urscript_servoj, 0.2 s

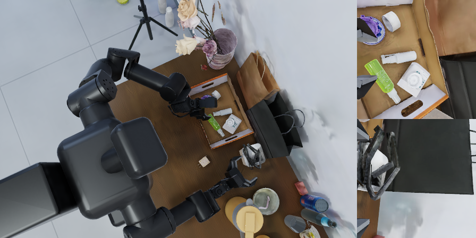R joints 21 -9 1 -107 -8 9 5, 456 -232 163, 95 14 -26, 14 -99 0, 107. L joints -18 38 -49 -112 72 48 46, 401 87 107, 53 -22 -82, -38 -92 0, 55. Camera 183 -98 1488, 5 15 -99, 90 -43 -2
servoj([0.3696, -0.1644, 0.0130, -1.8647, -0.1354, 0.1565, 0.0880]) # right
rq_move(0) # right
servoj([-0.3084, 0.6656, -0.8518, -1.9500, 1.2606, 0.8339, 0.7953]) # left
rq_move(123) # left

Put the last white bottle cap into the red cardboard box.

rq_move(1) # right
servoj([-0.2596, 0.8108, -0.8437, -2.0461, 1.2280, 0.7920, 0.6941]) # left
rq_move(100) # left
